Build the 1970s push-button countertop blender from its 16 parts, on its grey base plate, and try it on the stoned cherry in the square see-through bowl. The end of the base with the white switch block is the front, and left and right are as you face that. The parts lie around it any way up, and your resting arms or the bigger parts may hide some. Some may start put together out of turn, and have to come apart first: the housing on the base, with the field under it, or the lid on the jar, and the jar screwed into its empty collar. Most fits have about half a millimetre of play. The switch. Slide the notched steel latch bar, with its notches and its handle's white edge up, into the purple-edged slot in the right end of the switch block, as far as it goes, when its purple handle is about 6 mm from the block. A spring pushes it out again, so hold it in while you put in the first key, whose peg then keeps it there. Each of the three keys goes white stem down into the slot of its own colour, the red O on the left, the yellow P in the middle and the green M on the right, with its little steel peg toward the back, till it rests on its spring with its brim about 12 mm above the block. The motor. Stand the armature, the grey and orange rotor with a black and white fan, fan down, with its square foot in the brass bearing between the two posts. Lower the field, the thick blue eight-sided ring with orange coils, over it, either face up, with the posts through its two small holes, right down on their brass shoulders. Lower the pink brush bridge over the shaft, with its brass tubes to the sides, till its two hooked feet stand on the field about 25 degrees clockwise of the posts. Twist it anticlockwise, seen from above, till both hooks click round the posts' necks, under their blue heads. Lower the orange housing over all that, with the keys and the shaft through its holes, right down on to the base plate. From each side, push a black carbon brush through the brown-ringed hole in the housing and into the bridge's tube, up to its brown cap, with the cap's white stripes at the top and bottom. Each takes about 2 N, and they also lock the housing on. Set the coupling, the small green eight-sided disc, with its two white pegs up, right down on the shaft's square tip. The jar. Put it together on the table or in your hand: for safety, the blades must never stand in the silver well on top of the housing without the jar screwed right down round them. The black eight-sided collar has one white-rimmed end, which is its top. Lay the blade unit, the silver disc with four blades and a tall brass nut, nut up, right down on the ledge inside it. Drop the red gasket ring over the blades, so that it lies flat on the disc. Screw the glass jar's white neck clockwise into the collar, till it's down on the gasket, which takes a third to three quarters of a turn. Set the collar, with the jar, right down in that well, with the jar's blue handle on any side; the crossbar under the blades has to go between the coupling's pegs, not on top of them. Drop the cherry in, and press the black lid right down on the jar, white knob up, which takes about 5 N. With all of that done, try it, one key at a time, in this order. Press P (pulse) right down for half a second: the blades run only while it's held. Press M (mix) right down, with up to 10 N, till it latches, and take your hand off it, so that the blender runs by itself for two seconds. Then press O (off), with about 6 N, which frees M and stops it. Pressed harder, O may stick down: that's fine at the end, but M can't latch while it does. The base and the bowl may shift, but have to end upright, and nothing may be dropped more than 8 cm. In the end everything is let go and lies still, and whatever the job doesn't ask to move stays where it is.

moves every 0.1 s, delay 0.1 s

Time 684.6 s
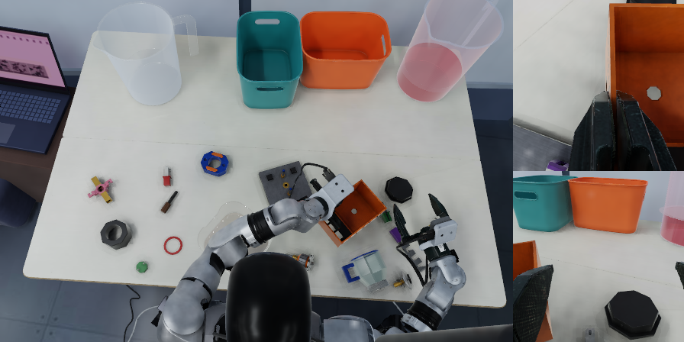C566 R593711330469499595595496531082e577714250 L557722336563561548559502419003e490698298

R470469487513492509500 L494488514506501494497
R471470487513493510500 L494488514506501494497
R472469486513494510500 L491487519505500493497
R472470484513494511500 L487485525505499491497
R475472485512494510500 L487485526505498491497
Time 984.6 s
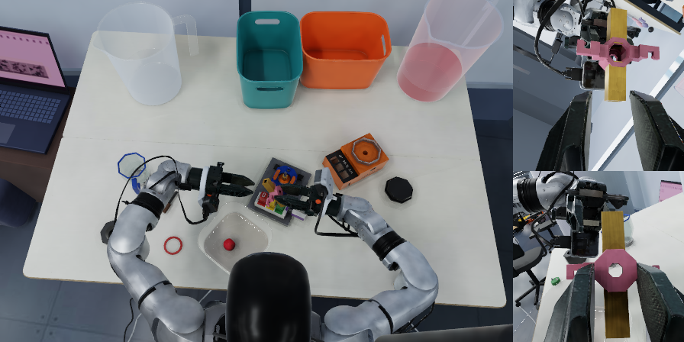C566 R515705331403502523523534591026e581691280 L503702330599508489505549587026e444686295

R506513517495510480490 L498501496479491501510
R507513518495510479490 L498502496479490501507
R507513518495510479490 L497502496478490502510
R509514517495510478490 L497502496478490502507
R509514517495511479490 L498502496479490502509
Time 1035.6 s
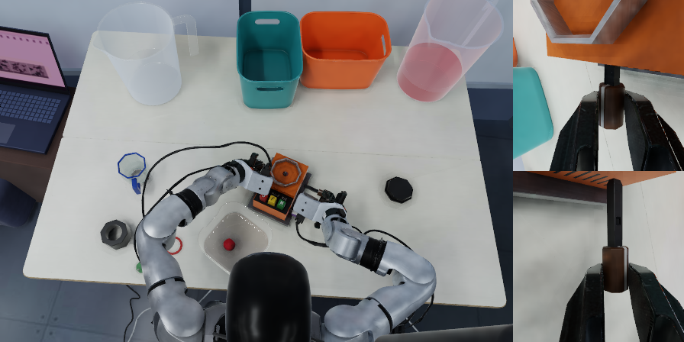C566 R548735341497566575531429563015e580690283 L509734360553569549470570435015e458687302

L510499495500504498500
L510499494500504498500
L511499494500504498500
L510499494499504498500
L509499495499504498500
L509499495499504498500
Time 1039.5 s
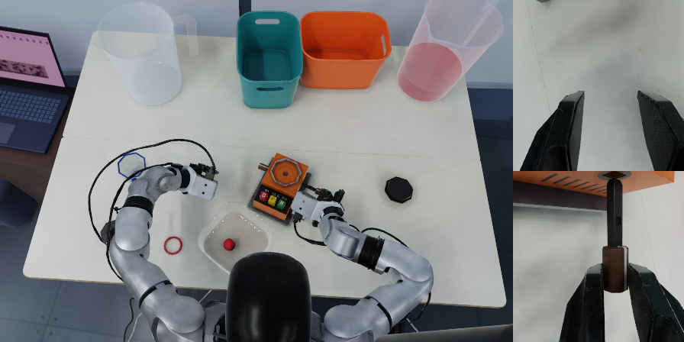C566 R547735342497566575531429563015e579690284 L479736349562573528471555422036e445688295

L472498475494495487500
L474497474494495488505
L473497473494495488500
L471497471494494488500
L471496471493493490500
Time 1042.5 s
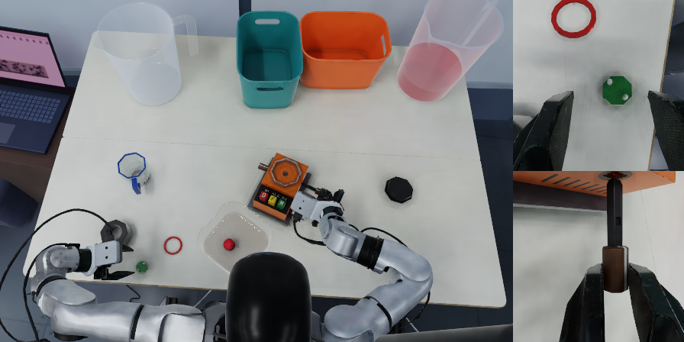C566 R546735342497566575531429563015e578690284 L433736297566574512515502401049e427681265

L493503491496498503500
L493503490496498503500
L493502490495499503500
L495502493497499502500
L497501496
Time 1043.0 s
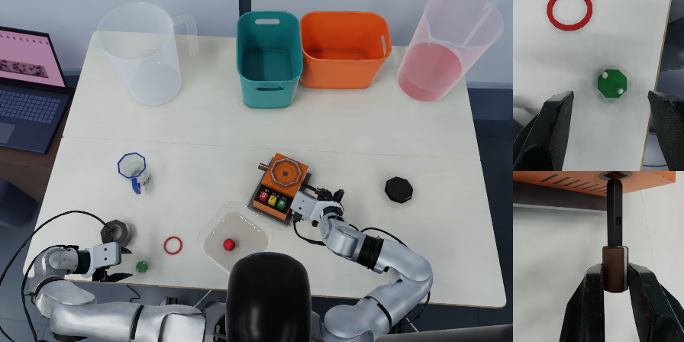C566 R546735342497566575531429563015e578690284 L432737296565575511517500401049e427680265

L497500498
hold
hold
hold
hold
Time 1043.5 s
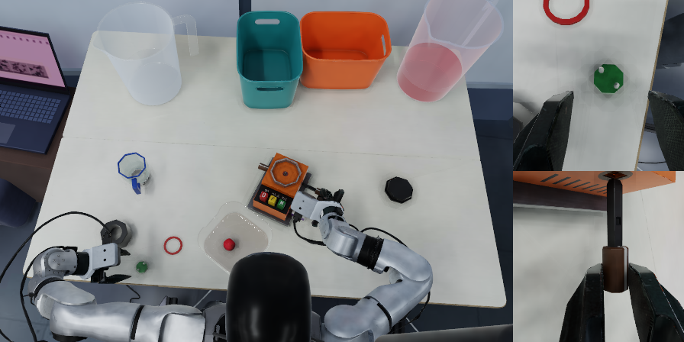C566 R546735342497566575531429563015e578690284 L431737295564576511517500401049e427680265

hold
R498499501 L504508501500501500500
R497499501 L507515501
R497500501 L507517500499502500500
R498500501 L507515500
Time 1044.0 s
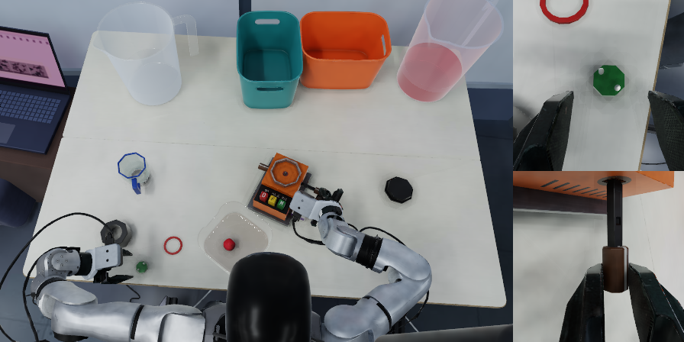C566 R546735343497566575530429563015e578691285 L432740295564576510517499401049e427682265

R498500501 L506512501
R498500501 L506510501
R498500501 L505507501
R498499501 L505507502
R497499501 L507508502
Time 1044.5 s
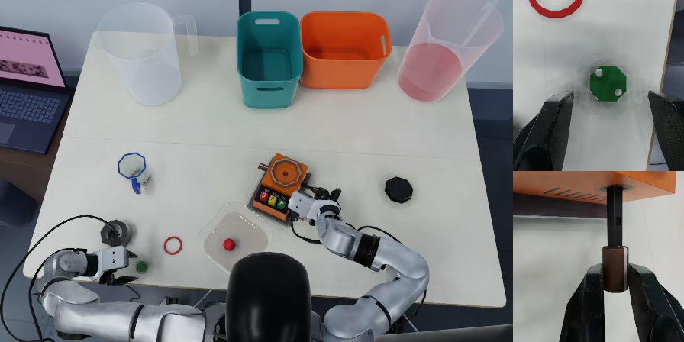C566 R545735343497566575530429563015e577691285 L433744295564576510516499401049e427684266

R497500501 L506508501
R497500502 L504507501
R497500502 L506507501
R498500501 L504505501
L503503501
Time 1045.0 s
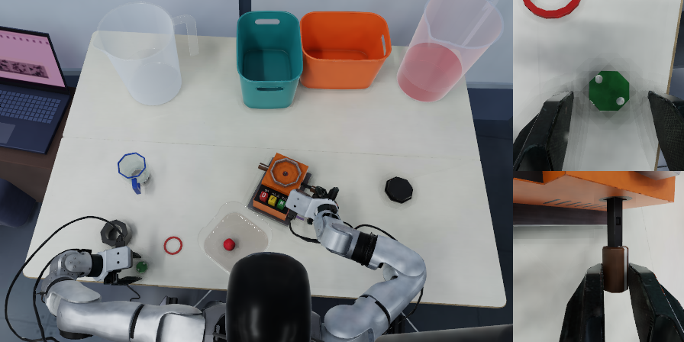C566 R543735344497566575530429563015e576692286 L435747295564576510516499401049e427685266

L504502501500501499460
L503501501500501499460
L503501501500501499474
L502501500500501500485
L501501500500501500485
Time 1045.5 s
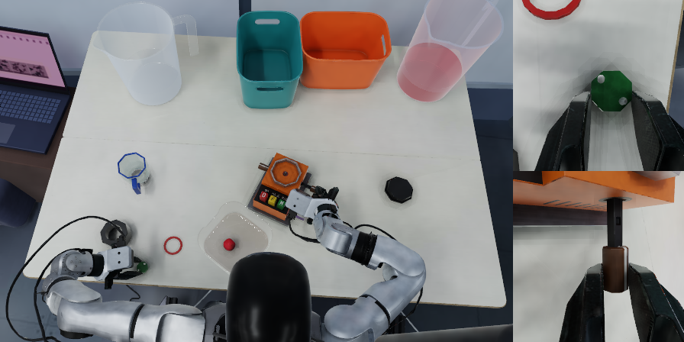C566 R543735344497566575531429563015e576692287 L435747296564576509515499401025e427686266

L501501500500500500485
hold
hold
hold
hold
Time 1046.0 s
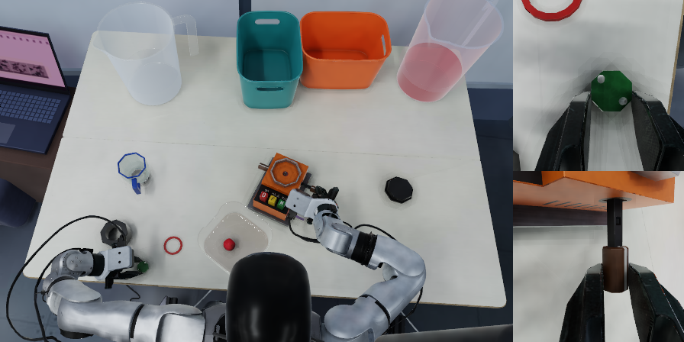C566 R543735344497566575531429563015e576692287 L436747296564576509515500401025e427686266

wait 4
R497500501499500501505
R494500502
R493500503
R493499503
R493499503
R494499502
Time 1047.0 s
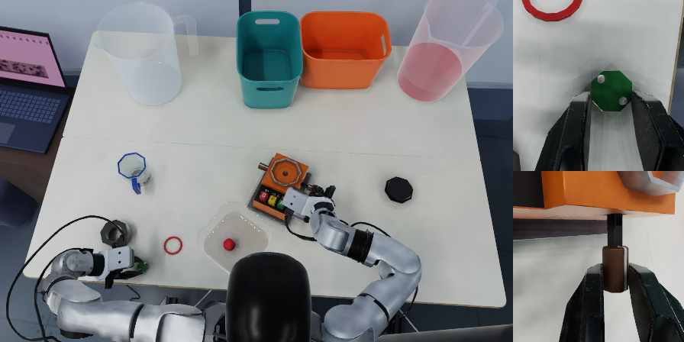C566 R541735345497567575531430564016e574692288 L436747296564576509515500401025e427686266

R494498502
R494498502501499501500
R494497501
R493497501501498502500
R492497501501498502500
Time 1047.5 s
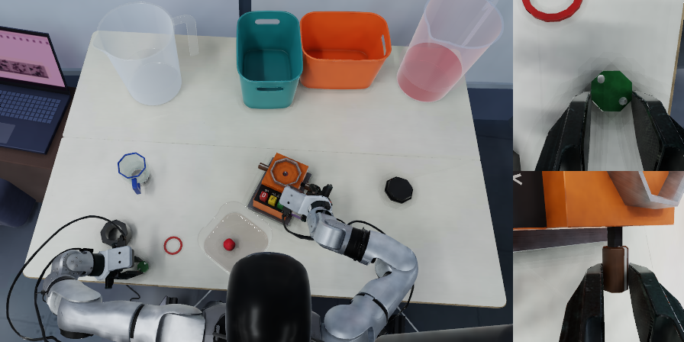C566 R540735345497567575531430564016e573693289 L436747296564576510515500401025e427686266

R492497501501498502500
R491497502501498502500
R491497502501498502500
R490497502501498502500
R491497502
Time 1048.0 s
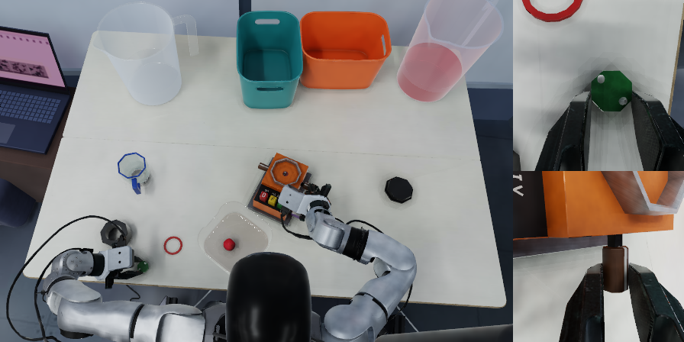C566 R539735346497566575532430564016e572693290 L436747296564576510515500401025e427686266

R490497503
R490497503
R490497503
R491497502
R491497502
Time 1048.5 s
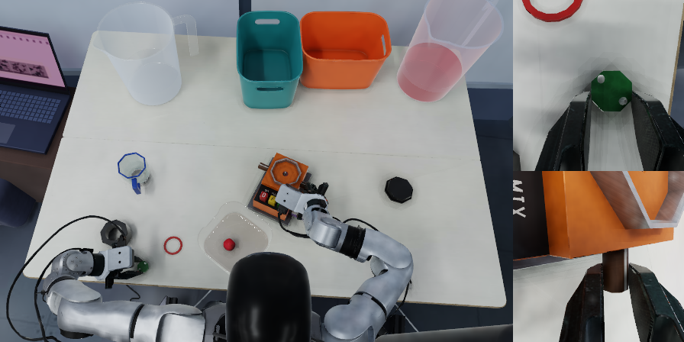C566 R537735347496566575532430564016e571693291 L436747296564576510515500401025e427686266

R491496502
R491496502
R492496502501498502500
R492496502501498502500
R491496501501497502500
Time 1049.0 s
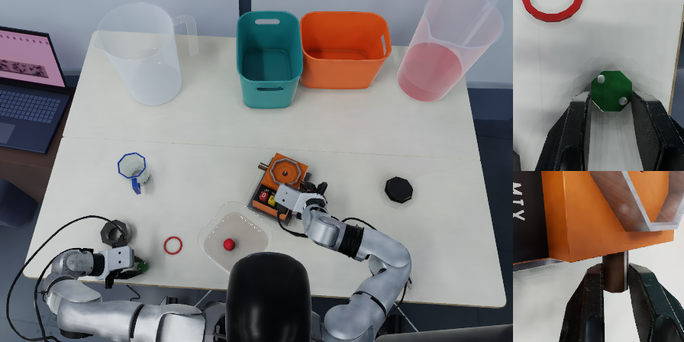C566 R537735347497567574531430564016e570694291 L436747296564576510515500401025e427686266

R492496501502497502500
R492496501502497502500
R492497501502498502500
R493497501501498502500
R494497501
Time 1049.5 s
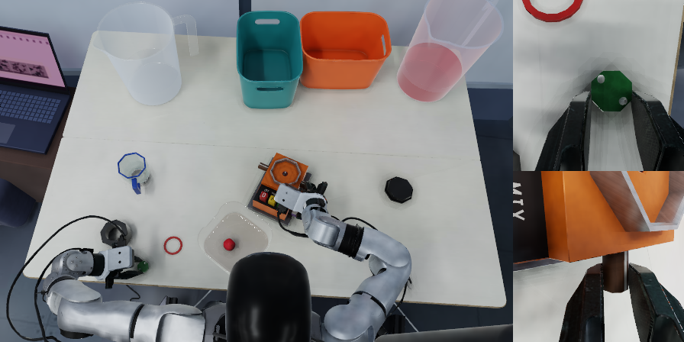C566 R537735347497567574531430564016e570693291 L436747296564576510515500401025e427685266

R493497501501498502500
R493497501501498502500
R494497501501498502500
R494497501502498502500
R493497501501498502500
R493497501
R494497501
R493497501502498502500
R497498500501499501500 L500488499
R500500500500500501500 L500476499
R499500500500500501514 L510470509497502495490
R498500500500500501511 L519472521496501490490
R504501499499501498506 L523473527496501488490
R508502499499502497500 L523475526495501489490
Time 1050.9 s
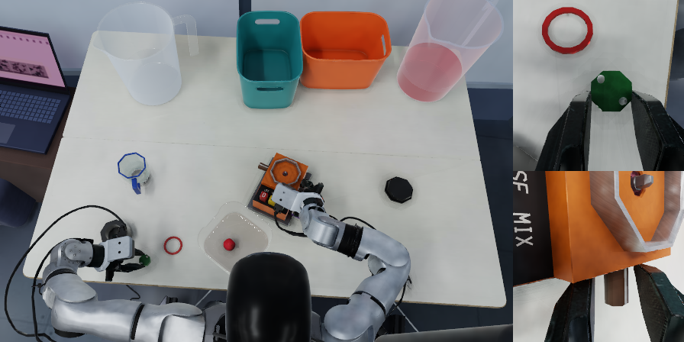C566 R534734347493566575532430564026e570694291 L439738299568573505514494401025e427680267

R508502499499502497500 L524475527496501489490
R508503499499502498500 L526476528496502489490
R507503499 L518482520497501492490
R510501497 L519481520498501493490
R514500495 L522478523498502492490
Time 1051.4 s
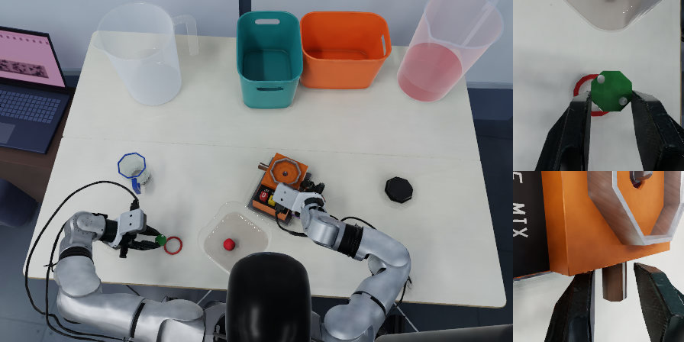C566 R536734347495566575532430564026e570693291 L449731309577564498511484402025e429680272

R515498493 L528474528499503491490
R508499494 L519481519499502493490
R509497494 L518481518500501496490
R513496493499500501500 L523479521501502496490
R518494492500501501500 L530475526501503496490
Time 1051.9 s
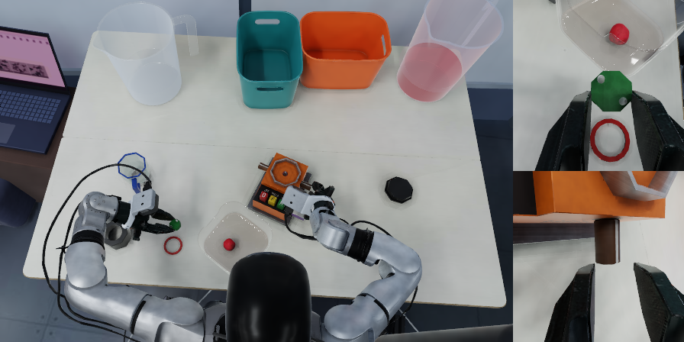C566 R542733345497566575532430564026e575691288 L459724317582557494508479403025e431681277

R510497493 L522482518501502497490
R506493496500503505500 L522483517
R505489498500506507500 L528481519503501499490
R508486498501508509500 L535477524505502499490
R506490498501506506500 L525483516504502499490
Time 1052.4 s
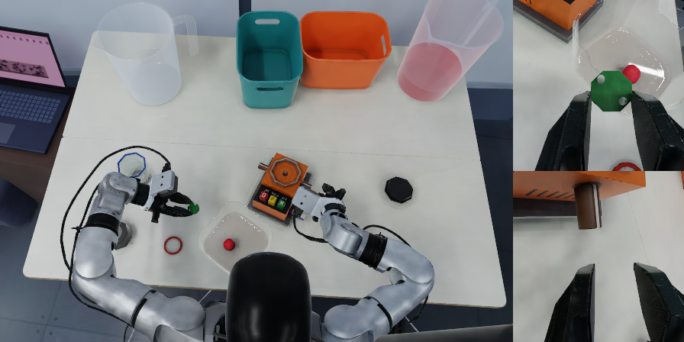C566 R546730343497566575539431562026e579689284 L470718325583555492506478403025e433680283

R504491498501506507500 L526485516504500501490
R502491499501507508500 L531485518505499502490
R501491498501508510500 L539483521506500503490
R501493498501506507500 L528487515505500502490
R499493497501506508500 L528489515505499503490
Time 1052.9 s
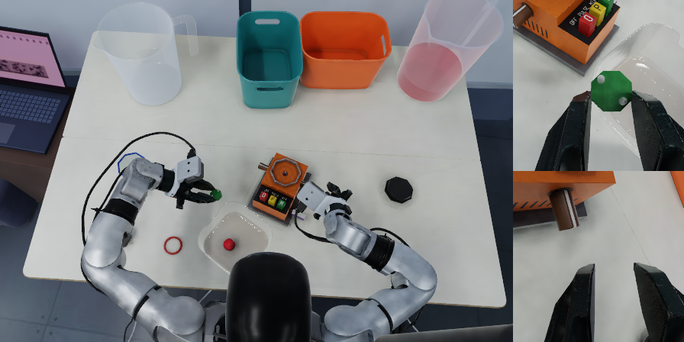C566 R547725342497563577553435555026e580690282 L483714332581559495508481402025e437678289

R499492497502507509500 L532490517505498504490
R499492496502507511500 L540489519505498505490
R500493497501505508500 L528491514504498504490
R500493497501505509500 L528493515504497504490
R500492497502506510500 L533494517505496505490
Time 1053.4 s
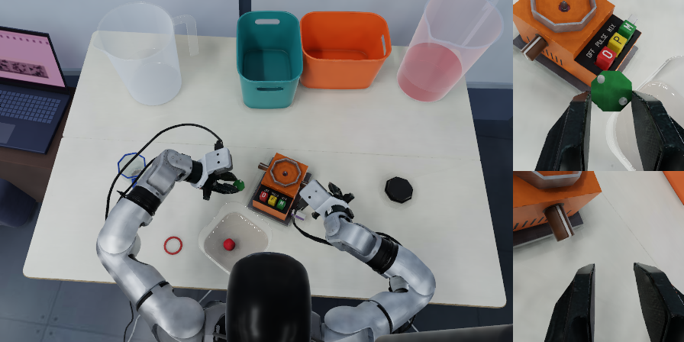C566 R547722341496561579565441548026e580693280 L495714338576566501514485402025e444677295

R499492495502507512500 L540493520506495505490
R498493497502505509500 L526492516505495503490
R498496498501502505500 L526494517504495503490
L531495519505494503490
L535496519505494504490
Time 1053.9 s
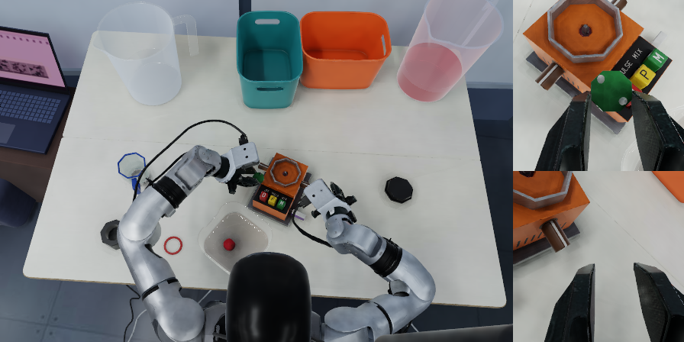C566 R547719340495557582574447542026e581694279 L508717344568572509522491403025e453677301

R501502499 L528497520504493503490
R501502499 L525497517504494502490
L522496516504495502490
L518494512504497501490
L512495510503498500490
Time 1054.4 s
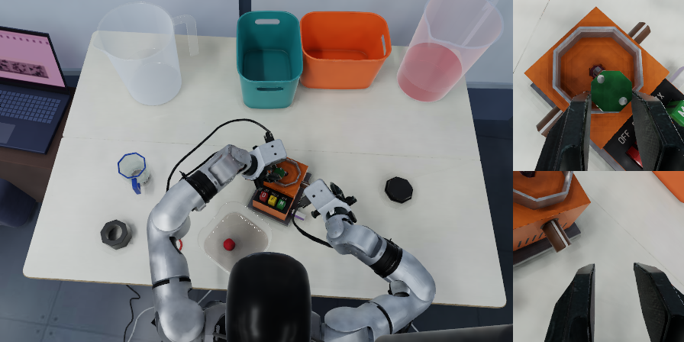C566 R547719340495557582574448542026e581695279 L519721349562577516531495405025e465678305

L508497508503499499490
L508497505503500499490
L508498504503501498490
L508498503503501498490
L508498504503501498490
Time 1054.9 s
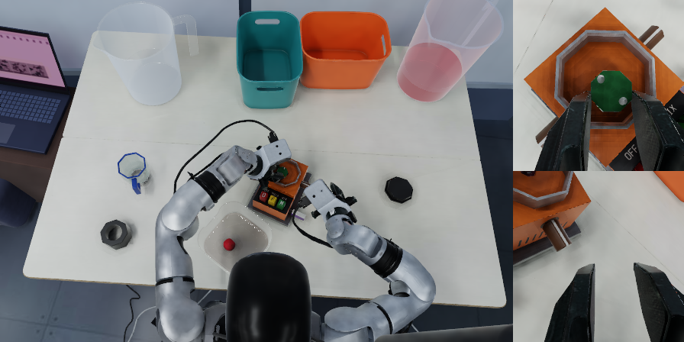C566 R547719340495558582574448542026e581695278 L521724350560578518534496406025e469679306

L508497504503501499490
L508495504503501498490
L506493503503501498490
L505493502502502499490
L505493501
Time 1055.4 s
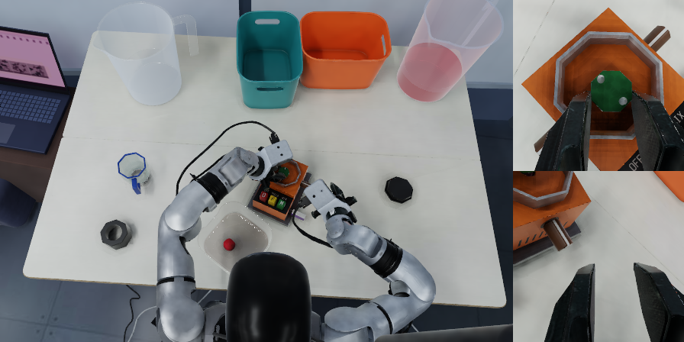C566 R547719340495558582574448542026e581694278 L522725351560577520534497406025e470681306

L505493501
L505493500
L504493500
L504493501
L503494501
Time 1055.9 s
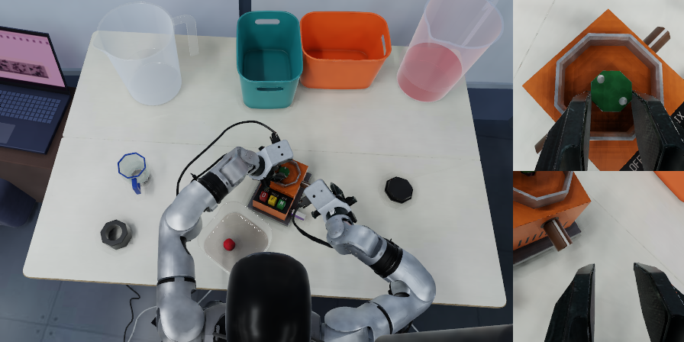C566 R547719340495558582574448542026e581694278 L522725351560577520534498406025e470680306

L502496501
L502497500
L501498501
L501498501
hold
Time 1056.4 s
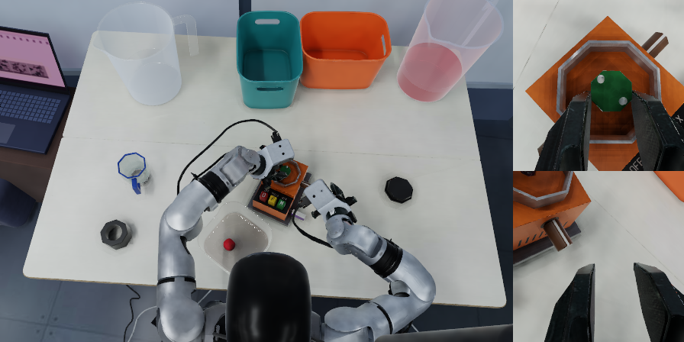C566 R547719340495558582574448542026e581694278 L523724352561577520533499406025e471680306

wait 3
L500502500
L499503501500499501490
L499505501
L499507500
L499508500
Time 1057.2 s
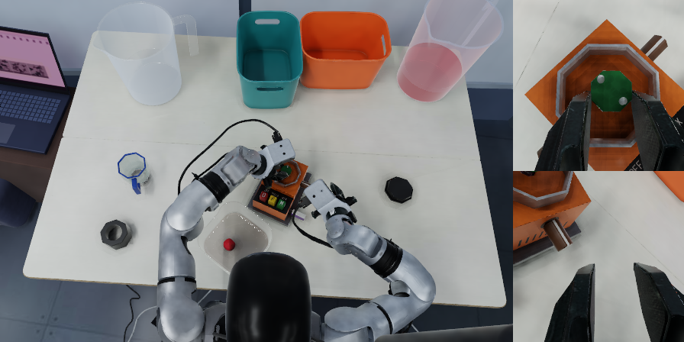C566 R547719340495558582574448542026e581694278 L523724352561577520533499406025e471680306

L499509500
L499509500
L498509500
L498508500
L498506500
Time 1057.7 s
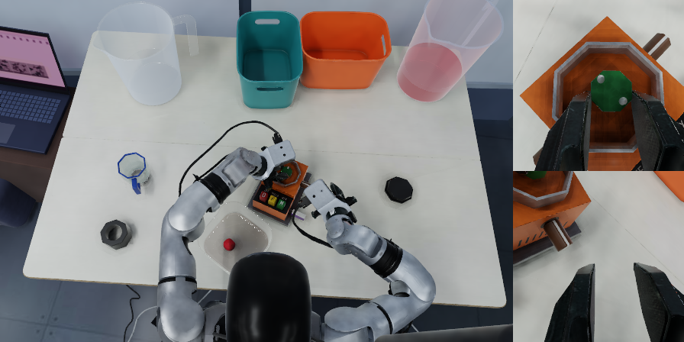C566 R547719340495558582574448542026e581694278 L524726352561576520533499406025e471681306

L498505499
L498505499
L498505499
L498505499
L498504499
L499503499
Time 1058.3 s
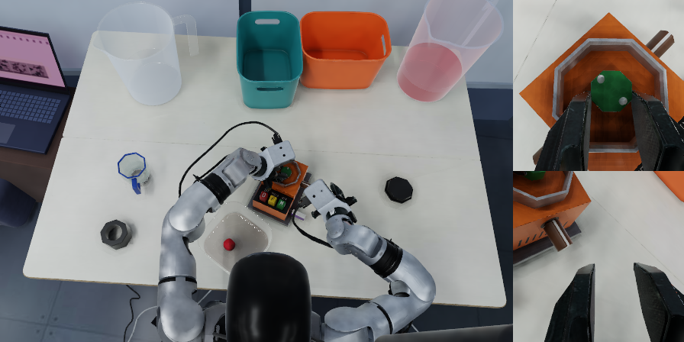C566 R547719340495558582574448542026e581694278 L523727352561577520533499406025e472682306

hold
hold
hold
hold
L499500500500500500514
L499500500500500500510
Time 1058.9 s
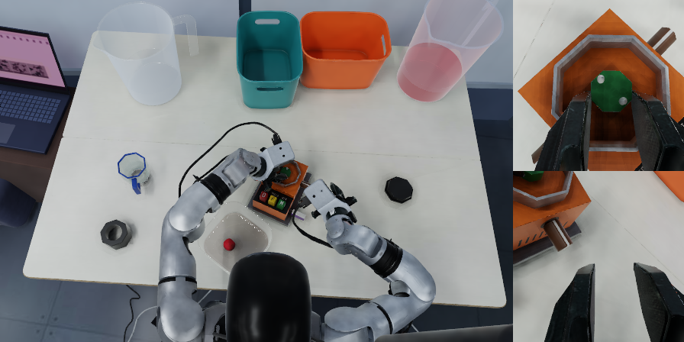C566 R547719340495558582574448542026e581694278 L523727352560577520533499406026e472682306

L499500500500500500507
hold
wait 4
L497488499
L494476498
L485467495501500504500
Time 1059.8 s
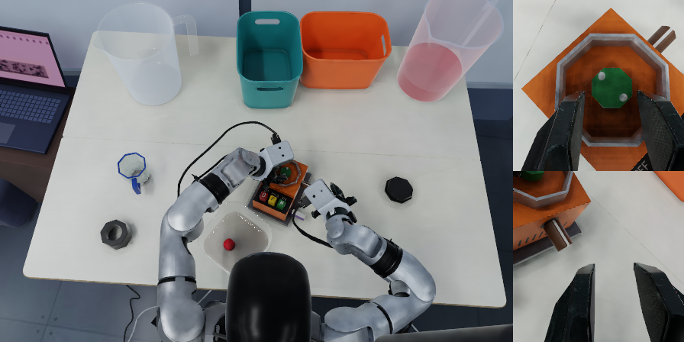C566 R547719340495558582574448542026e581694278 L520725352558579521535500406034e469679305

L480461493503502507500
L475469489503503512500
L470481488502503515500
L470489490501502514500
L469491492501503514507
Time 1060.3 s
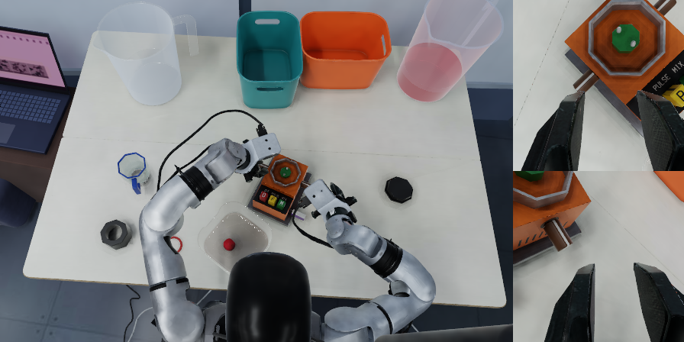C566 R547719340495558582574448542026e581694278 L508714350546585524534508406034e462670304

L467491492500503514507
L462490492500503515500
L463492491498503514508
L462494491497504514508
L462495491496504513500
